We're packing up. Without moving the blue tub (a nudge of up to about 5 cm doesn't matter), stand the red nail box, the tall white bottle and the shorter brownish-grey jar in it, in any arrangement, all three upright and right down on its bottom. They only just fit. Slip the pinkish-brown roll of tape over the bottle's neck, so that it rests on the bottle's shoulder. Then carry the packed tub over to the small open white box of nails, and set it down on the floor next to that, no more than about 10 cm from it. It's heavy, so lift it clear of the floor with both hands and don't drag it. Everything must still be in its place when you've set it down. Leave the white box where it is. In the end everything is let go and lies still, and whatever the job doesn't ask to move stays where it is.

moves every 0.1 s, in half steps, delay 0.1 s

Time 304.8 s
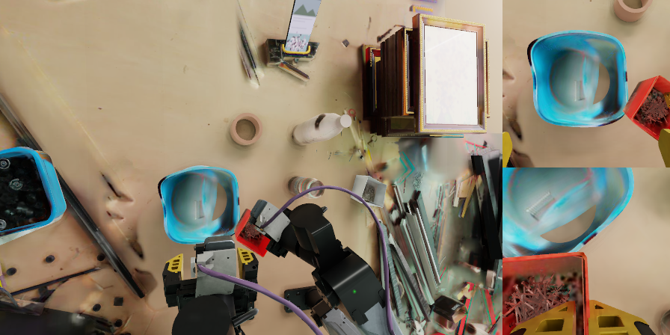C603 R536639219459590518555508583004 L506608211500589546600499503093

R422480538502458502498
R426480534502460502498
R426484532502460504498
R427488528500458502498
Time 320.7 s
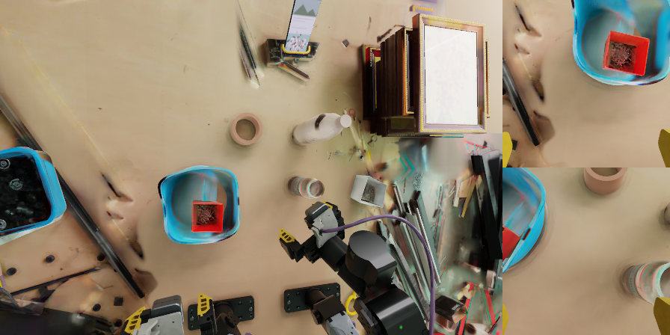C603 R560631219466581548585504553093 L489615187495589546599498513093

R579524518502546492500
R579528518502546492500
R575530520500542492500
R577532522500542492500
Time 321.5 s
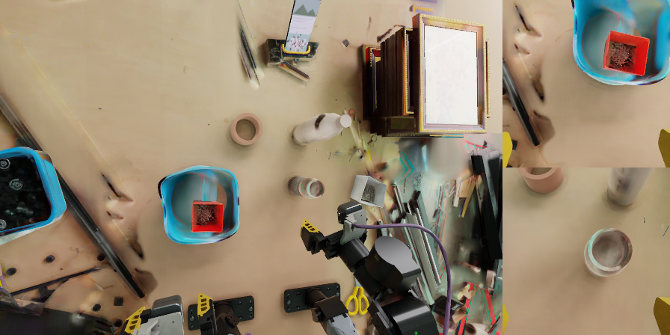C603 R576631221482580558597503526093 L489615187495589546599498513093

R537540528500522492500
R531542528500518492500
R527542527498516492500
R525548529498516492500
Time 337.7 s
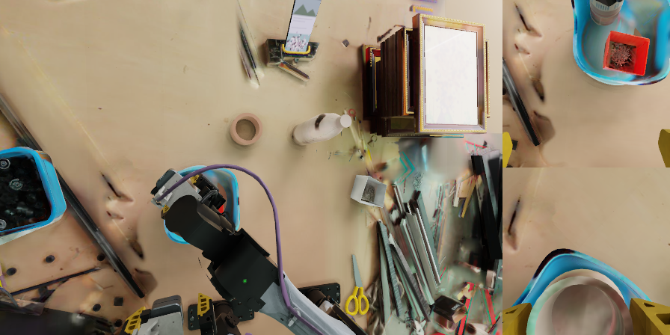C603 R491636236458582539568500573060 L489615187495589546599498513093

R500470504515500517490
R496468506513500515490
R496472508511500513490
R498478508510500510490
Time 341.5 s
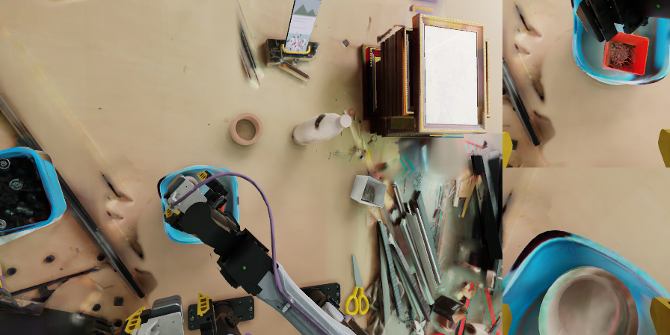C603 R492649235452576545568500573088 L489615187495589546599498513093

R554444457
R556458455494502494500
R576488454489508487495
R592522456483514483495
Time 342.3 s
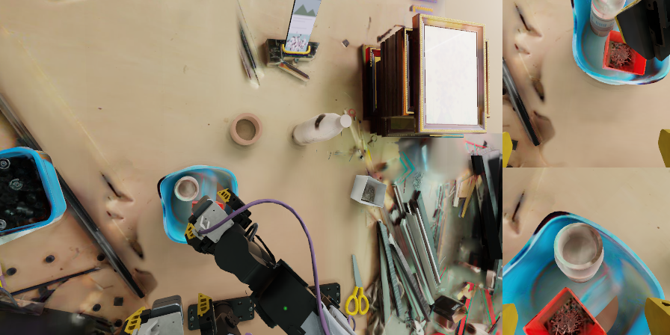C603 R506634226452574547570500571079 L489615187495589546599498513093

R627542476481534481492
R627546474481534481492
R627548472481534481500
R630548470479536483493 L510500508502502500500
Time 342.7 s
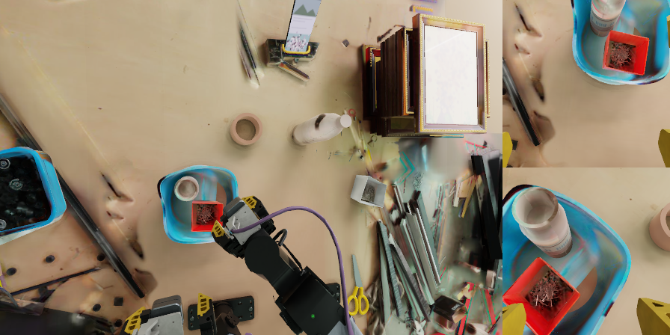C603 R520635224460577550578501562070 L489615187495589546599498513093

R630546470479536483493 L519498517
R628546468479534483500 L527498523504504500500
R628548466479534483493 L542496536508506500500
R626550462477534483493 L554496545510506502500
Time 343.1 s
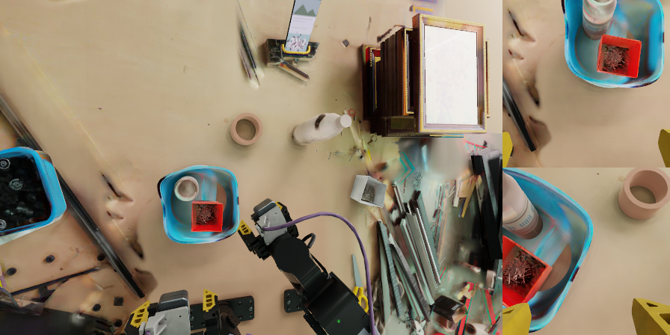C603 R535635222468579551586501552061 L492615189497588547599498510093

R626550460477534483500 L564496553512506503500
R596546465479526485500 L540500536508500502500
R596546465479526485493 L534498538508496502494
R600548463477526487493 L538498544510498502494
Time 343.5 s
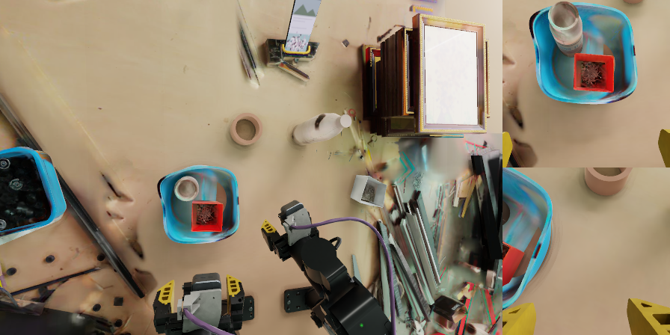C603 R548636220475582552591501541055 L502614197501586551600498501091

R616552458475530487500 L557498555512504503500
R592548458477524487500 L538500542510498500500
R586546454475520489493 L536500546510496500500
R588548452475520489493 L539500554510498500500
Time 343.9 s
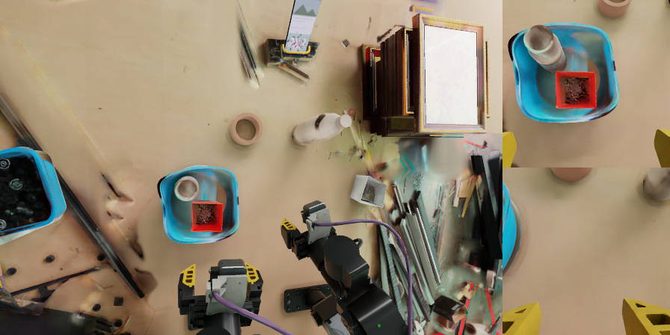C603 R560637219482583552595501531048 L511613203504583555600498496087

R607552449473526489500 L555502565512504503500
R583548450474518491500 L538502552510500502500
R569546449474514493495 L537500554510498502495
R562546451472512493495 L541498558512500503495
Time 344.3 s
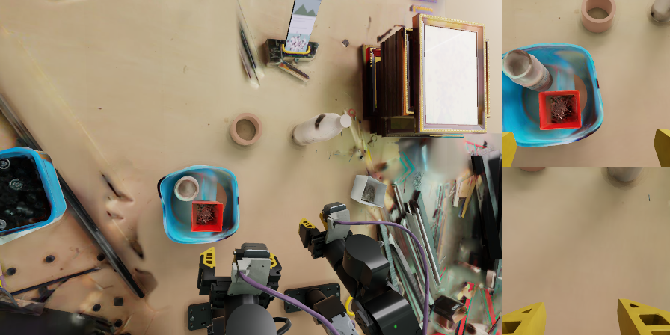C603 R573638217490585552598500519042 L520613210507581558599498490086

R571548449472514493500 L557498567514504501500
R556546451474510495500 L539492556514500501500
R542544452474506495500 L539486558516500501500
R530542453476504497500 L547482562518502501500
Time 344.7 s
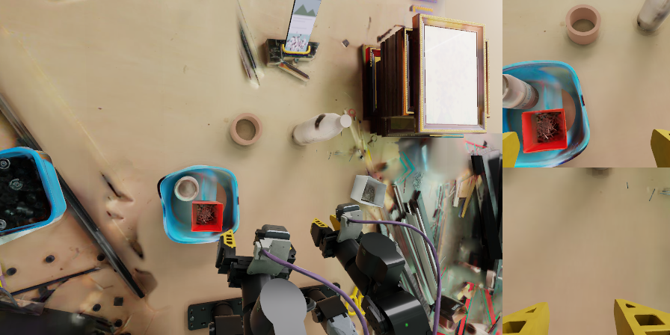C603 R581639216494586550599499512039 L528614217510580559599498485083

R530542453476504497500 L561480571518506501500
R526542455476504497500 L545476560518502499500
R520542457478504497500 L545470562520502499494
R514542459478502497500 L551468565522504499494
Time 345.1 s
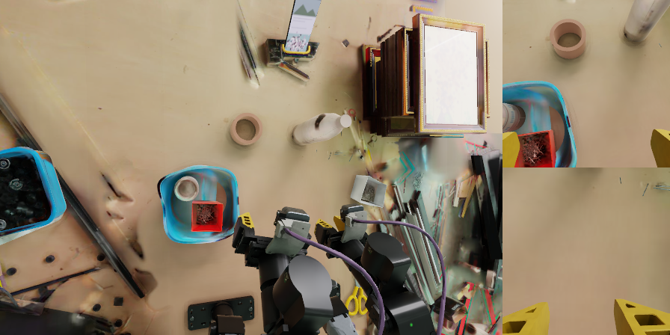C603 R583639215495587549599499511039 L536615224513578561598499480081

R512540459478502497500 L567468573522508497500
R512540461478502497500 L549474560520504497500
R512540461478502497500 L549474560520504497500
R512538461478502497500 L555470563520504497500
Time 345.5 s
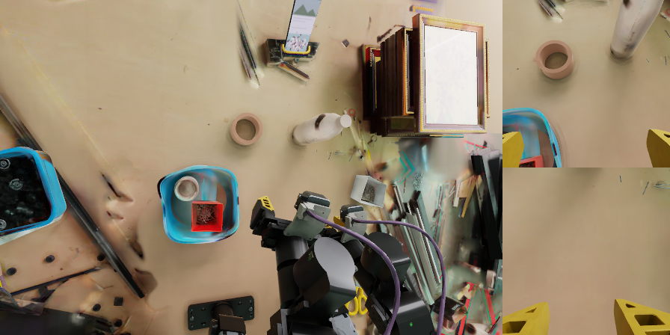C603 R583639215495587549599499511039 L545614232518575564597499474077

R512538461478502497500 L571468574522508497500
R512538461478502497500 L553474561520504497500
R512538461480502497500 L551474561520504497495
R512538463480502499500 L555470563520504495495
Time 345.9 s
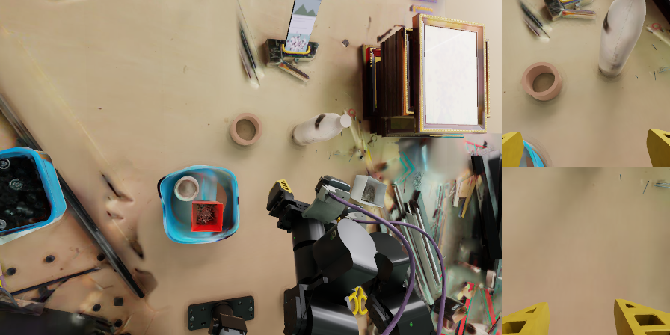C603 R583639215495588548599499511039 L554613240522572566595499469076

R512534467482502499500 L571468574522508495500
R509528470484502499500 L557474559518506497500
R509526470486502499500 L557478559518506497500
R507526470486502497500 L561476561518508495500
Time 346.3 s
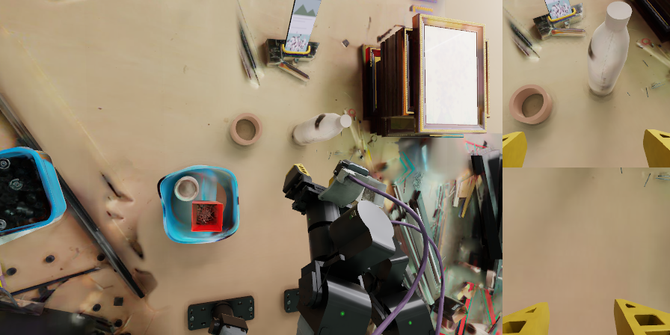C603 R584641214495589546599499511039 L562613248526568568594499465073

R509526472486502497500 L569476569520510495500
R509526472486502497500 L557480557518508495500
R509526472486502497500 L550486550516506497500
R507526472486502497500 L544486544514506497500
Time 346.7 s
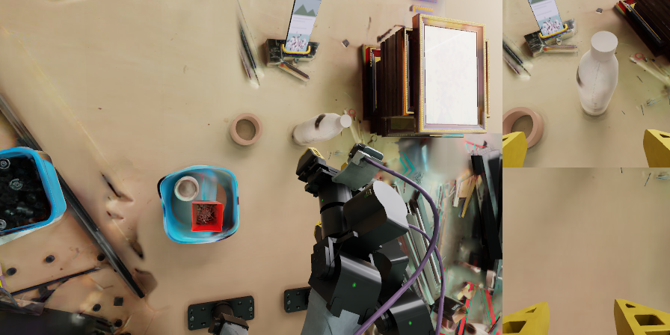C603 R584641214495588546599499511039 L570613256529565570593499462073

R507526472486502497500 L544484544514506497500
R507522476486502497500 L540488540514506499500
R507518480490502500500 L534490534512506499500
R507516482490502500500 L533488530512506499500
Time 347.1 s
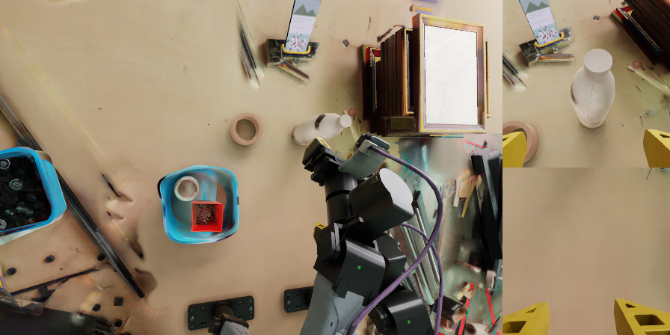C603 R584642212496590544599499511039 L574613261531563571592499461073

R507516482490502500500 L527486523512504499500
R507516482490502500500 L525488521510504498500
R505516482490502500500 L525492521510504498500
R505516484492502500500 L525496525510504498500
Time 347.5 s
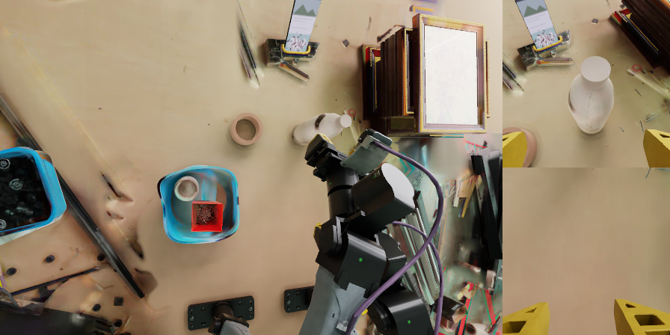C603 R584642212496590544599499511039 L575614263531563571592500460073

R505516484492502500500 L525498525510504498500
R505516484492502500500 L523494521510504498500
R505514484492502500500 L521488517510504498500
R505514484492502500500 L519484515510504498500
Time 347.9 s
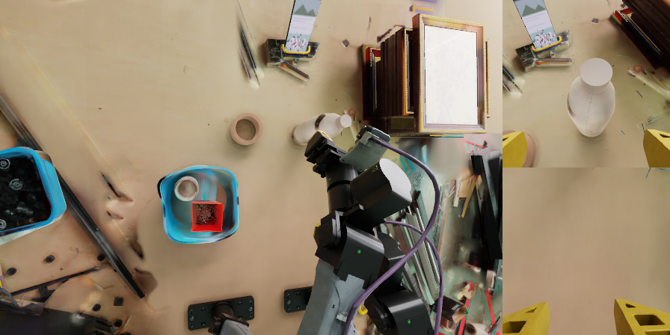C603 R584642212496590544599499511039 L576615265531563571592500460073

R505512486492502500500 L519484513510504498500
R505512488494502500500 L519484513508504498500
R505512488494502500500 L519488513508504498500
R505510488494502500500 L519488513508504500500
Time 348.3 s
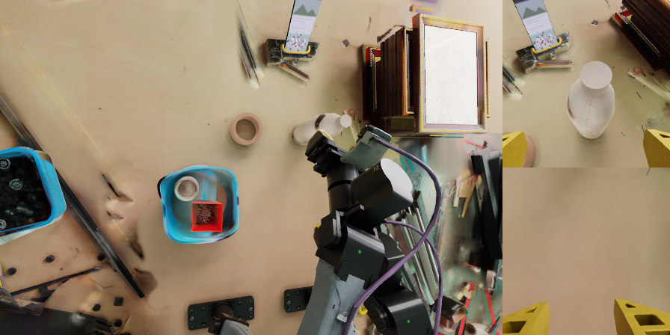C603 R584643212496590543599499511039 L576615265531562572592500460073

R505510488494502500500 L518492509508504500500
R504508490494502500500 L518492509508504500500
R505508488494502500500 L518492509506504500500
R505508488494502500500 L518492509506504500500
R504508490494502500500 L518492509506504500500
R504508490 L518494509506504500500
R504508490 L518496509506504500500
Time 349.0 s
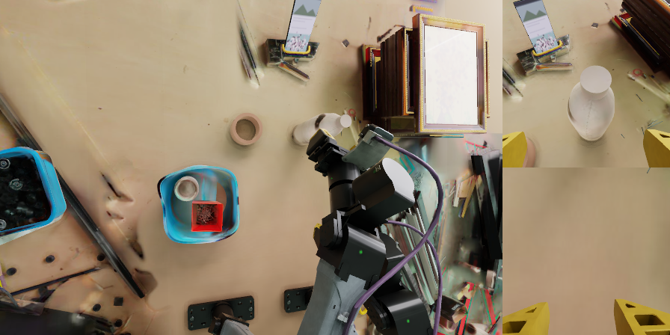C603 R584643211496590543599499511039 L576614265532561572592500460073

R504508490 L516496507506504500500
R504508490 L512494507506502498500
R502508490 L512494507506502498500
R500506492 L512494507506502498500
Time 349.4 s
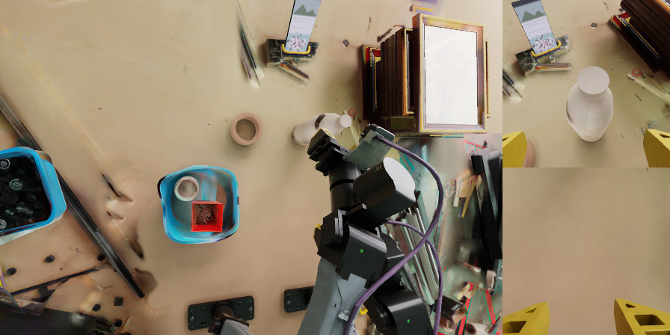C603 R585643211496591542599499511039 L577614265532561572591500459073

R500506496 L512494507
R500504496 L512496507
R500504498 L512496507
R500504498 L512496507
R500504498 L512496507
R500504498 L512496507
R500504498 L512496507
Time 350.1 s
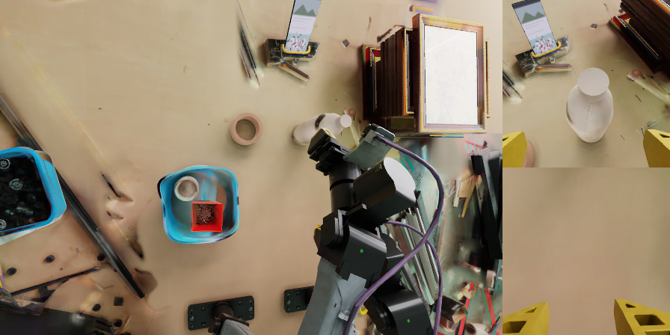C603 R585643210496591541599499511039 L577614266532561573591500459073

R500504498 L510498504
R500504498 L506500504
hold
hold
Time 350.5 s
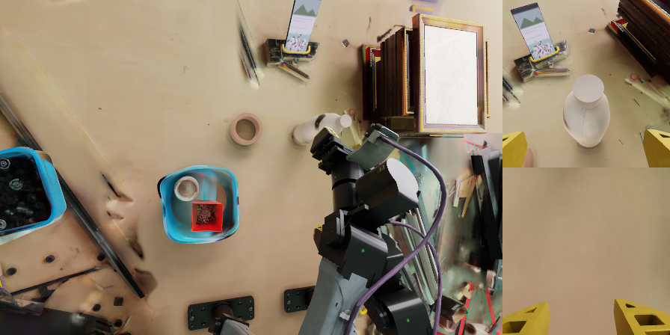C603 R585644210496591541599499511039 L578613266533559573591500459073

hold
hold
L506510508
L511516517
L524530537
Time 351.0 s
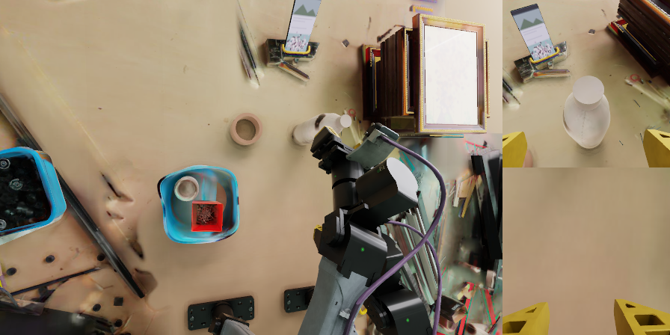C603 R585644210496591541599499511039 L579614267533559573591501458073

L533534554
L526518541
L522514539
L520508539
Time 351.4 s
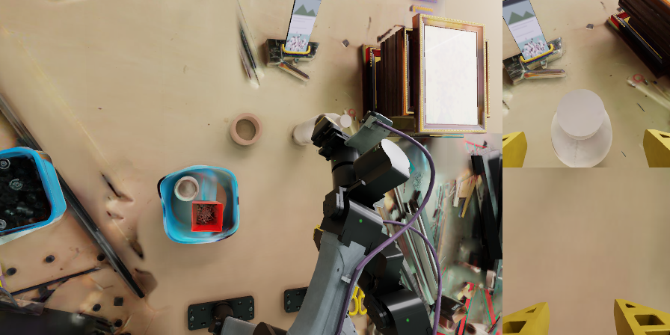C603 R585644210496591541599499511039 L583622273533561572591501458073

L518500539506500498500
L513506529
L505502512
L502492506
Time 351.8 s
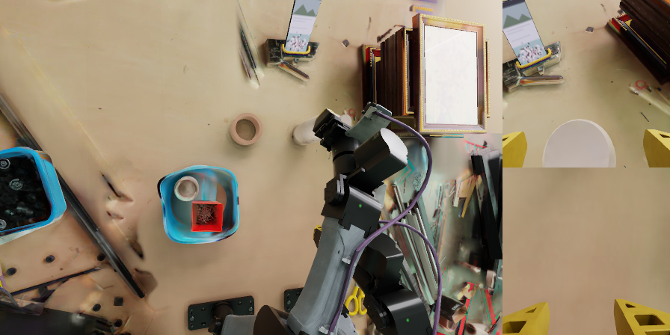C603 R585644210496591541599499511039 L586625279533561572591501458073

L502486504502498498460
L500486504502498498460
L500486504502498498460
L500492502502498500466
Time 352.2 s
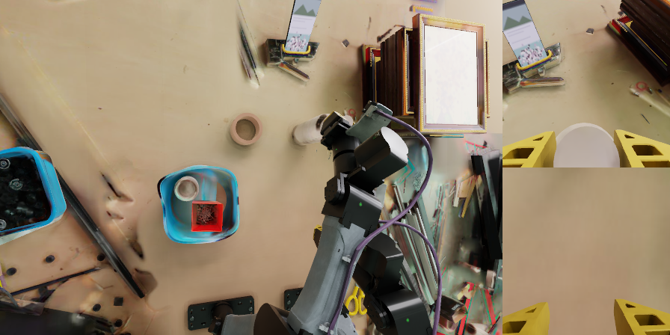C603 R585644210496591541599499511039 L586624279533560573591501458033

L500494500500498498468
L500494500500498498469
L500494500500498498469
L500476500
L500458500
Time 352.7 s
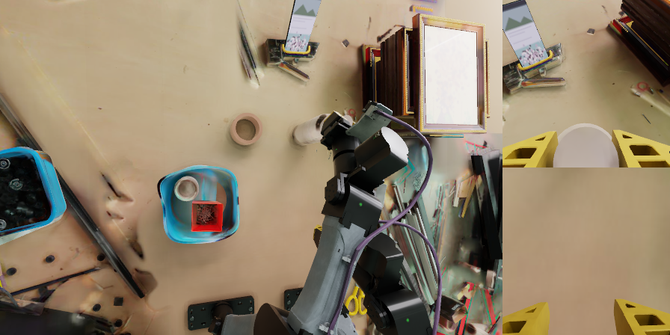C603 R585644210496591541599499511039 L586624279533560573591502458031

L496416496
L488374491
L461348474506492496490
L432346457506486494490
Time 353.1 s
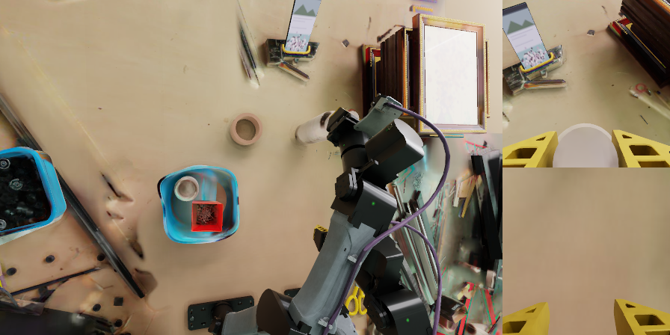C603 R585644210496591541599499510039 L586616281532561572591502458031

L401378437500480498490
L377386428500476498490
L395388441506478496490
L424388456514482493490
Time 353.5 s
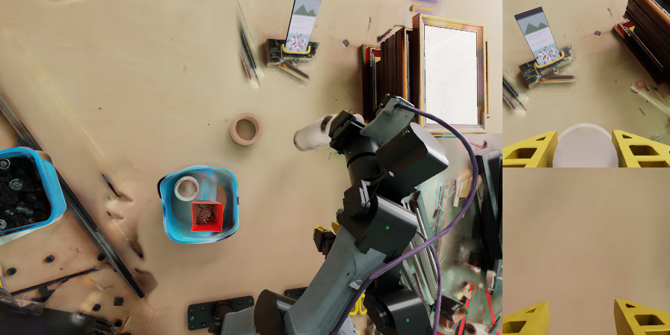C603 R585644210496591541599499510039 L578607275528565571592502461031

L434394461516482491490
L426408454514480493490
L409406446512478493490
L418402456516478493490
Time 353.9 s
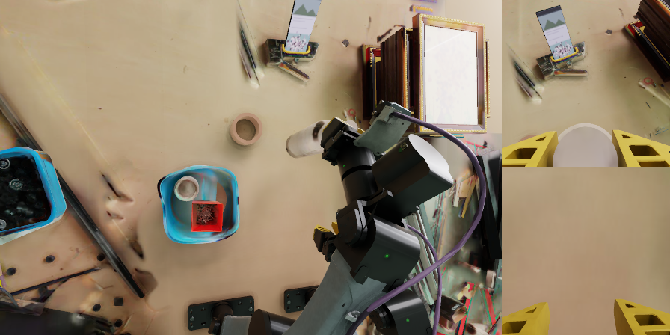C603 R585644210496591541599499510039 L570602270525565572594502466031

L410396456520476493490
L408406450518476493490
L399418443516476493490
L416418458518478493490
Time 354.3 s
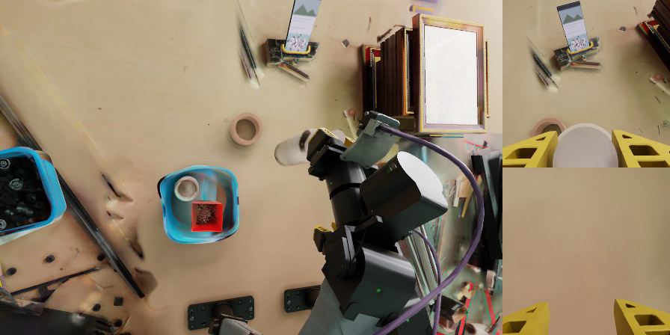C603 R585644210496591541599499510039 L560597265519566573596502473031

L416420458522478493490
L416424454522478493490
L405432445520476493490
L420426460522478493490
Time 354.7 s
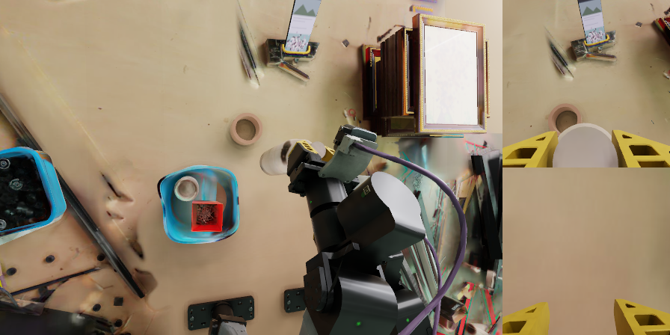C603 R585644210496591541599499510039 L549596259513566574598503480031

L422422460524478493490
L422426458526478493490
L410434450522476493490
L424434458522480493490
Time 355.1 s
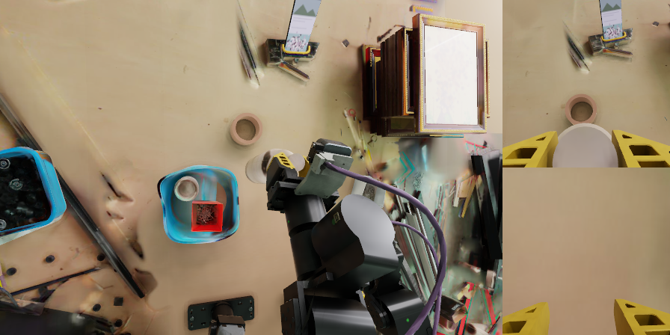C603 R585644210496591541599499510039 L538595254507566575599503488031

L426432458524480493490
L428440454524482495490
L422446450522482495490
L434442459522484495490
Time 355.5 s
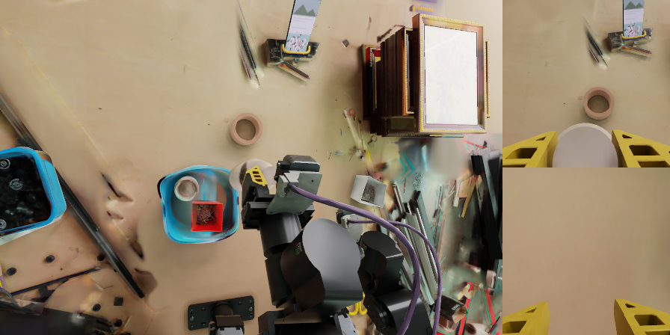C603 R585644210496591541599499510038 L527595248500565576600503497031

L448444465524488495490
L461452470524492497490
L465460470522492497490
L467456474522494497490
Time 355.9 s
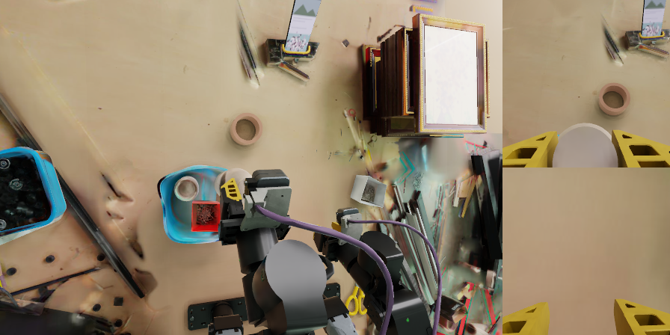C603 R585644210496591541599499510038 L518595244495564576600503504031

L473450479524496497490
L477446481524496499490
L487444483524498499490
L491448486524500499490
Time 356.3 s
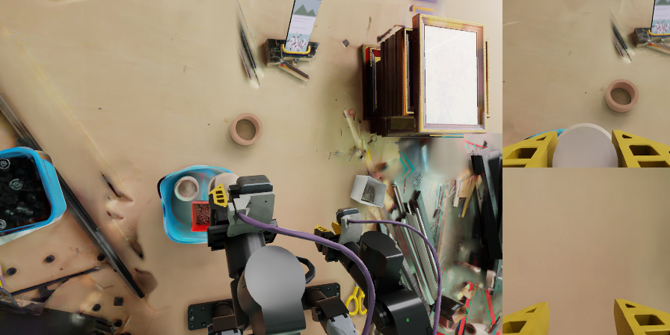C603 R585644210496591541599499510038 L514597242493565576600502507031

L491454486524500499490
L489460485522498499490
L491456486522498499490
L493450488524498499490
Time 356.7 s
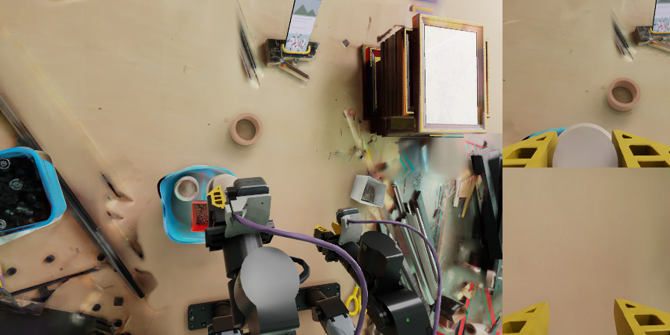C603 R585644210496591541599499510038 L514599242493565576600502507031

L493444488524498499490
L493440488524498499490
L492440490524498499490
L492440490524498499490
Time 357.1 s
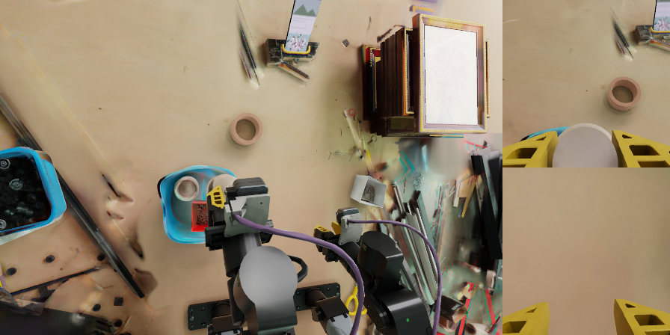C603 R585644210496591541599499510038 L514600242493564576600502507031

L492440490522500499490
L493442488522498499490
L493442488522498499490
L495442488522500499490
L495442488522500499490
L495442488522500499490
L495442488522498499490
L495442488522498499490
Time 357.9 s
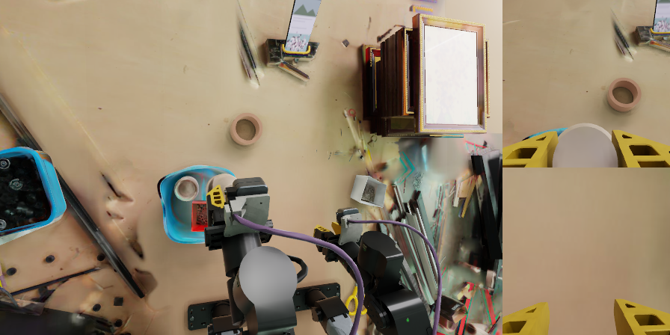C603 R585644210496591541599499510038 L514600242493564577600503507031

L494448490520498499490
L494458492516500499490
L494464494514500499490
L494464494514500499490
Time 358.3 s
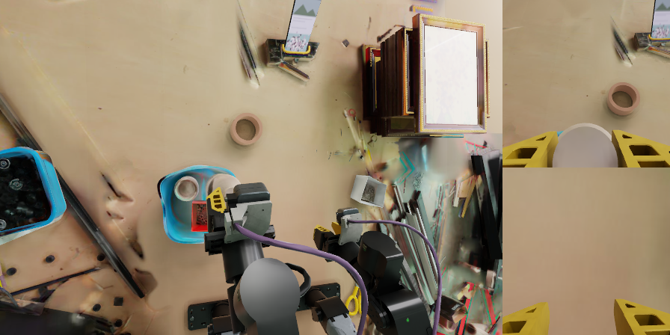C603 R585644210496591541599499510038 L513597241493561579600502508031

L496464494514500499490
L498464494514500499490
L498464494514500499490
L498464494514500499490
L498464494514500499490
L498464494514500499490
L498464494514500499490
L496466494514498499490
